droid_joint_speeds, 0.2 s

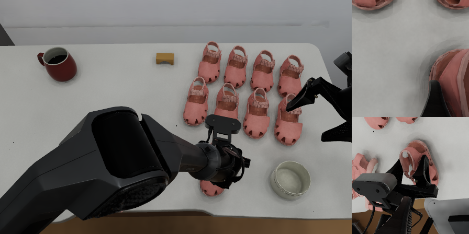R joints -14 94 -44 37 53 -11, 269 -256 226, 10 47 -88, -45 -76 -46, 96. L joints -64 145 -83 66 26 -109, 281 -93 45, 48 -14 -87, -27 -96 0, 55. Camera -8 24 712, 52 -1 -86, -3 -100 0

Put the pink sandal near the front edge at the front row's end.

[0.00, 0.00, 0.00, 0.00, 0.00, 0.00, 0.03, -0.02, -0.21, 0.08, -0.27, 0.07, 0.28, 0.86]
